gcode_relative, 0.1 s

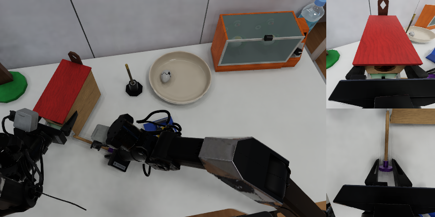R 299 163 24, 31 62 -72, 89 -46 -1, 36. L 411 278 98, 86 -47 -18, -48 -88 0, 84. Camera 82 49 673, 44 -8 -89, -18 -98 0

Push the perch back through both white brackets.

T1 G91 G1 X-0.5 Y-0.7 Z-0.3 A-1.2 B0.6 C0.0 S30.1
T2 G91 G1 X0.1 Y0.1 Z0.3 A0.0 B-0.2 C0.0 S50.2
